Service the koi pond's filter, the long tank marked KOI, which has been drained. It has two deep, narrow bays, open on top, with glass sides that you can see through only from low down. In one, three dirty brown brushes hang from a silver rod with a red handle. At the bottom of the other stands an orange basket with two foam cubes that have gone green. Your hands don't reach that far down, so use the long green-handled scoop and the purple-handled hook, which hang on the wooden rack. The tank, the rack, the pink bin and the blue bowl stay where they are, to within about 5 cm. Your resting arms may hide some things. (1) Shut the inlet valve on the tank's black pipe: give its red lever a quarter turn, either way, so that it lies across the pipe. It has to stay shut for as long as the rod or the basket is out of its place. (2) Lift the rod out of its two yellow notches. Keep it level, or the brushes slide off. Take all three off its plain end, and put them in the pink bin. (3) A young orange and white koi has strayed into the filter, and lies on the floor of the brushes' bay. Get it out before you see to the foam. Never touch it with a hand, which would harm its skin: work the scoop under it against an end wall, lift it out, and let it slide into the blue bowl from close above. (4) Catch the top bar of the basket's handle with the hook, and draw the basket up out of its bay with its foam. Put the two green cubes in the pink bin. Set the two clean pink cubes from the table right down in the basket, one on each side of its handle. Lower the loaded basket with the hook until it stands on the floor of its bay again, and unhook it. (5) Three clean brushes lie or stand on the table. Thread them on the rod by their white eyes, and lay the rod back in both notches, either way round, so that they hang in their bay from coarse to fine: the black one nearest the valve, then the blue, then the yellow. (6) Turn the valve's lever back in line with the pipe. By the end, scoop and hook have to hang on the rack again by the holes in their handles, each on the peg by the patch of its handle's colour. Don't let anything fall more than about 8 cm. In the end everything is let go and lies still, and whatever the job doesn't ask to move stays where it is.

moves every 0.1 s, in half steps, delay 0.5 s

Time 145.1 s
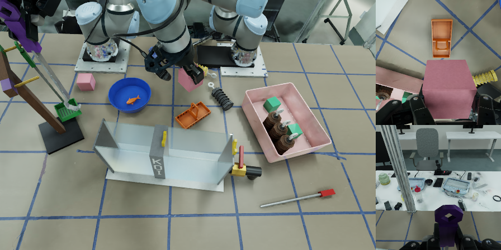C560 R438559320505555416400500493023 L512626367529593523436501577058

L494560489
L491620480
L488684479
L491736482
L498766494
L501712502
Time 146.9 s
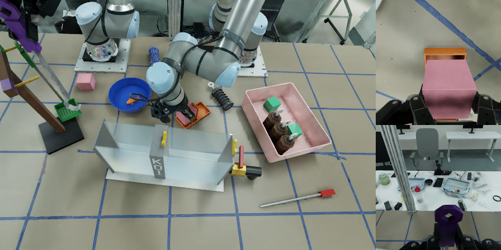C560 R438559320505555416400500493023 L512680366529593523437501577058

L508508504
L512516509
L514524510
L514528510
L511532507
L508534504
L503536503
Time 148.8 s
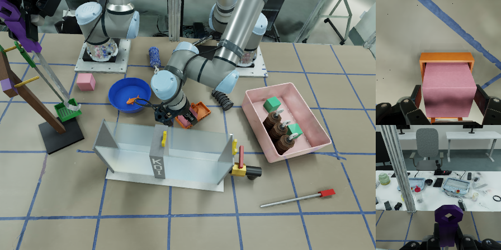C560 R438559320505555416400500493023 L514689368529593523437501577074

hold
L499486498
L497474497
L493444492
L487418488
L485404486
L483398487
L483412489
L486426490
L489448493
L492468496
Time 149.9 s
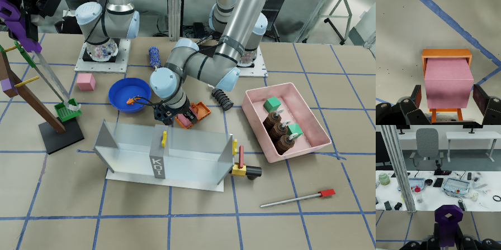C560 R438559320505555416400500493023 L514683367529593524437500577074

L495480498
L497490499
L497494499
L498496501
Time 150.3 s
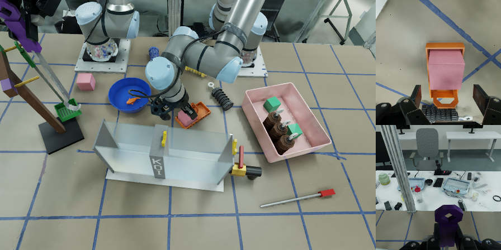C560 R438559320505555416400500493023 L512673366529593524437500577074

L498496501
L498496501
L498496501
L498496501
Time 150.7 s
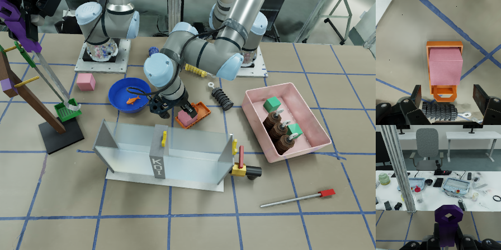C560 R438559320505555416400500493023 L512671366529593524437500577074

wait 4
L475504496499504503500
L406510493493514509500
L302518498486530522500
L185528520480548534500
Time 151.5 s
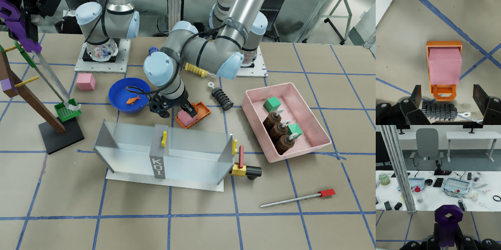C560 R438559320505555416400500493023 L511670366529593523437501577074

L220526524483544529500
L284520525487534524500
L228522564485542531500
L290518555489532523500
L194522612487548534500
L256518597489540529500
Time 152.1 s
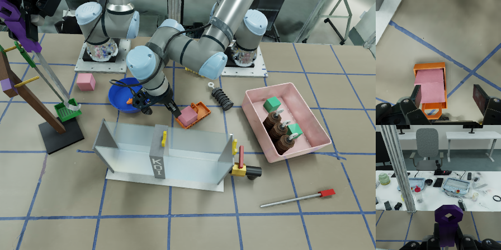C560 R438559320505555416400500493023 L487672366523596514447500585074

L315516578493530522500
L264516630492540531500
L319514606495532523500
L259516665494544532500
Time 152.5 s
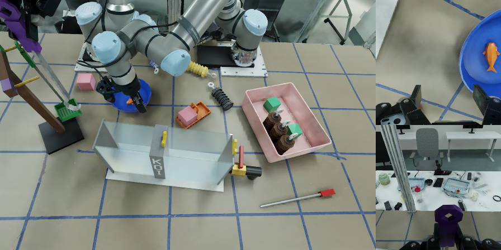C560 R438559320505555416400500493023 L458674372513599506461500592074

L312514634495534523500
L299514662495538527500
L333512646495532523500
L379510613498524518500
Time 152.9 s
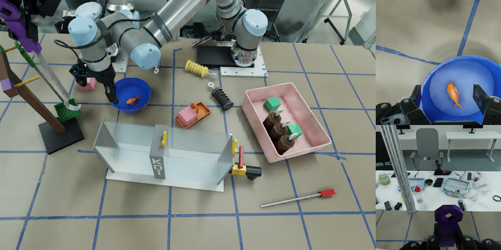C560 R438559320505555416400500493023 L431675384502600501475500597074

L423508576500516511500
L458508542500508506500
L479506520
L490506508
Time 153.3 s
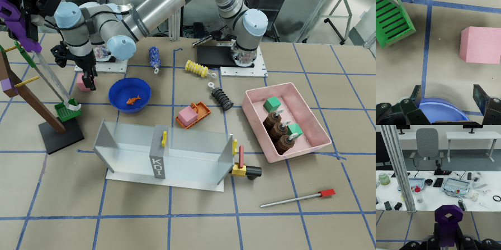C560 R438559320505555416400500493023 L406676402491600499490500600074

L494506502
L498506501
L498506501
L500506500
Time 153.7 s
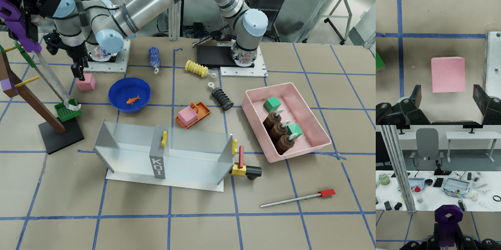C560 R438559320505555416400500493023 L397677411486599499497500600074

L500508500
L499508498
L499508498
L500508500
L500508500
L500506500
L500506500
L500506500
L499506498
L499506498
L499506498
L500506500
L502506499
L502506499
L502504499
L502504499
L502504499
L497516499500498500505
L494526500500496500505
L494530500500494500505
L492538501500494500505
L492542501500494500500
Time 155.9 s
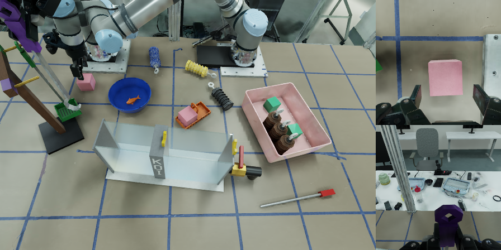C560 R438559320505555416400500493023 L397677412486599499497500600074

L492540503
L492542501
L492544501
L494540500
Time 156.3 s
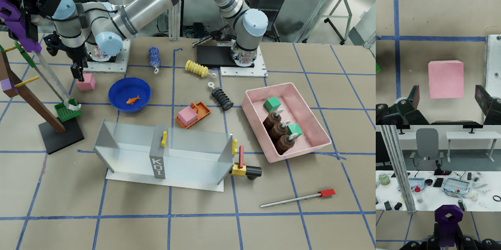C560 R438559320505555416400500493023 L396680411486599499495500600080

L494540500
L494538502
L494532502
L496522501500500500460
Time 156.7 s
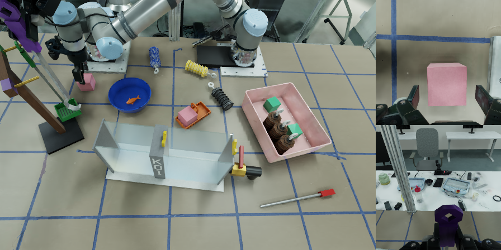C560 R438559320505555416400500493023 L395685412486599499494500600080

L498514501500500500460
L498508501500500500460
L498504501
L500502500499500498460
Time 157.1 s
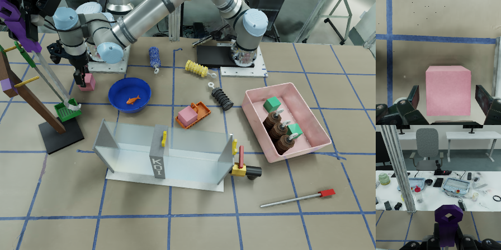C560 R438559320505555416400500493023 L394689411486599499493500600080

L501502502499500498460
L501500502500500500460
L501500502500500500460
hold
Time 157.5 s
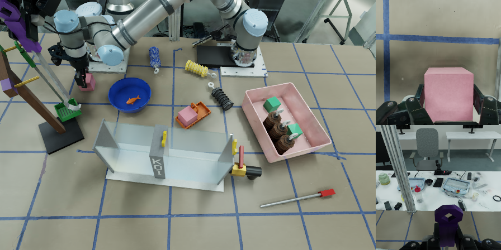C560 R438559320505555416400500493023 L394691411486599499493500600056

hold
hold
hold
L500488500
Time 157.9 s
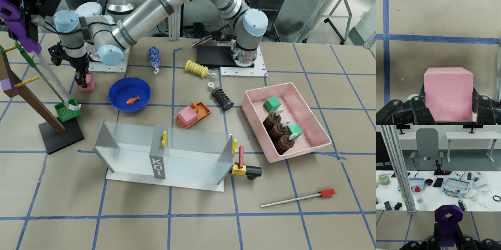C560 R438559320505555416400500493023 L394691412486599499493500600056

L500478500
L501458502
L500438500
L497434499
L497436499
L497452499
L497466499
L498478501
L498484501
L498490501
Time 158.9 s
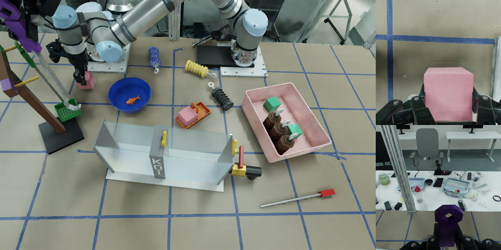C560 R438559320505555416400500493023 L394686412486599499493500600056

L498494501
L498496501
L498496501
hold
